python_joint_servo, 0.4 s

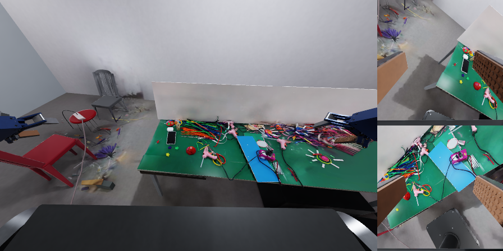R joints 52 -53 -152 -80 -103 -107, 330 -505 504, 55 2 -83, -54 -76 -37, 75. L joints -70 -92 -152 100 -105 157, 336 525 511, 77 1 -64, 34 -85 41, 75. Torso joints 149. Base. Camera 16 -1 822, 74 0 -68, 1 -100 1
right.servo_j([0.902, -0.931, -2.653, -1.405, -1.799, -1.863])
right.gripper.move(0.075)
left.servo_j([-1.222, -1.602, -2.646, 1.741, -1.827, 2.743])
left.gripper.move(0.075)
torso.move(0.149)
base.move(0.000, 0.000, 0.000)

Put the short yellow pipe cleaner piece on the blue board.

base.move(0.020, -0.002, 0.006)
